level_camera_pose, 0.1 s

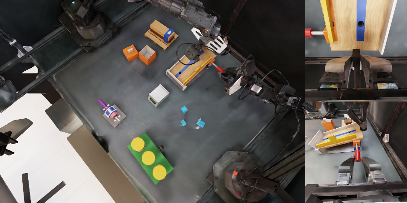R 301 746 371, -60 42 68, 77 5 64, 14. L 247 704 476, 27 93 26, -67 -1 74, 14. Camera 793, -1 96 29, 100 1 0
R575687343440542568577505564014 L562676369527593526433499574014

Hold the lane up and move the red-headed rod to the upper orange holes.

R575687343440541568577505564000 L562676369527593526433499574000
